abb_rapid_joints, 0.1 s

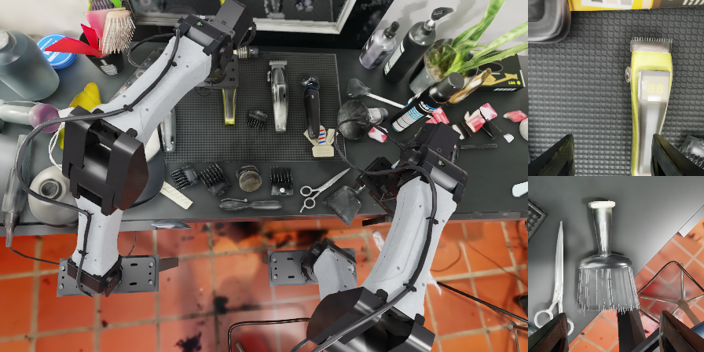R joints -35 67 53 -69 2 13, 160 -348 131, 8 -10 -99, -74 -67 1, 59. L joints -32 127 113 -62 -9 -33, 428 -2 104, 28 2 -96, 4 -100 -1, 50. Camera 40 -27 814, 22 -11 -97, -3 -99 11
T_ROB_R: MoveAbsJ [-34.9,67.0,53.2,-69.2,2.0,13.0], vmax, fine, tool0;
T_ROB_R: g_MoveTo 59.5;
T_ROB_L: MoveAbsJ [-31.9,126.9,112.6,-62.4,-9.3,-33.1], vmax, fine, tool0;
T_ROB_L: g_MoveTo 49.8;

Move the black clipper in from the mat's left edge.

T_ROB_R: g_MoveTo 59.7;
T_ROB_L: MoveAbsJ [-22.0,117.6,98.2,-63.5,-4.3,-26.4], vmax, fine, tool0;
T_ROB_L: g_MoveTo 50.8;
